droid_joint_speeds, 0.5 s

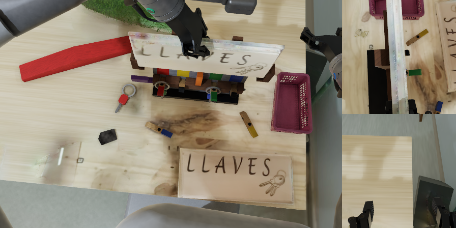R joints 13 17 -5 -104 21 60 -4, 578 -238 173, 83 9 -56, 13 -99 3, 72. L joints -106 40 98 -95 -58 49 -53, 427 37 291, 3 -49 -87, -100 -7 0, 17. Camera 130 53 841, 27 5 -96, 17 -99 0

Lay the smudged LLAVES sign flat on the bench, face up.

[0.00, 0.00, 0.00, 0.00, 0.00, 0.00, 0.00, 0.00, -0.15, 0.08, -0.10, -0.17, -0.11, 0.19, -0.03, 1.00]
